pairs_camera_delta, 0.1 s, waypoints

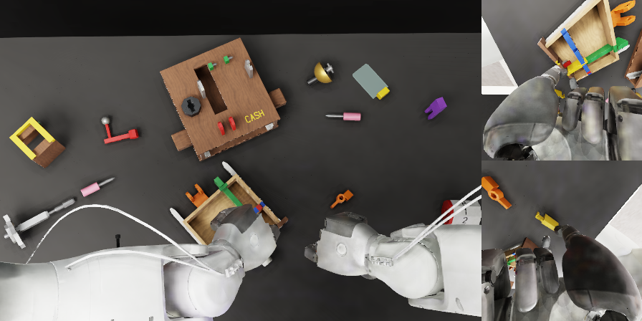R 159 164 957, 5 10 99, 88 48 -9, 19, tips -47 -78 194, -43 -103 192, -23 -75 100, -5 -78 94, 15 -85 83. L 15 139 937, -9 6 99, 66 -74 11, 15, tips -39 85 193, -38 107 192, -17 77 102, 2 78 96, 21 80 84. Camera 1026, 0 -23 -97

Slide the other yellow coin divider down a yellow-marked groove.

R: position x=+0 y=+5 z=+19 rotation rx=+0.0 ry=-0.1 rz=-0.1 grip=+3 thumb thumb_x=+0 thumb_y=-1 thumb_z=+0 index index_x=+0 index_y=+1 index_z=+0 | L: position x=+0 y=+0 z=+0 rotation rx=+0.1 ry=-0.1 rz=+0.0 grip=+2 thumb thumb_x=+0 thumb_y=+0 thumb_z=+0 index index_x=+0 index_y=+0 index_z=+0 middle middle_x=+0 middle_y=+0 middle_z=+0
